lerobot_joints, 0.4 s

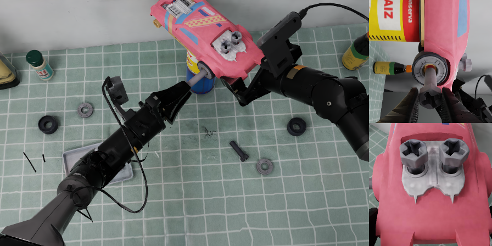R joints 17 93 -76 29 32 -39, 431 -100 250, 60 46 -65, 61 -79 0, 92. L joints -20 104 -47 37 -60 -115, 398 23 229, 61 -79 0, 2 1 100, 18. Camera 91 49 953, 32 -3 -95, -10 -100 0
{"right_j1.pos": 16.6, "right_j2.pos": 93.0, "right_j3.pos": -76.5, "right_j4.pos": 29.2, "right_j5.pos": 32.0, "right_j6.pos": -38.7, "right_grip.pos": 93, "left_j1.pos": -20.0, "left_j2.pos": 104.3, "left_j3.pos": -47.2, "left_j4.pos": 37.0, "left_j5.pos": -59.7, "left_j6.pos": -114.9, "left_grip.pos": 18}

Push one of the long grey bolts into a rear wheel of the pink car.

{"right_j1.pos": 16.6, "right_j2.pos": 93.0, "right_j3.pos": -76.5, "right_j4.pos": 29.2, "right_j5.pos": 32.0, "right_j6.pos": -38.7, "right_grip.pos": 82, "left_j1.pos": -20.9, "left_j2.pos": 105.4, "left_j3.pos": -49.0, "left_j4.pos": 36.5, "left_j5.pos": -58.8, "left_j6.pos": -114.8, "left_grip.pos": 4}
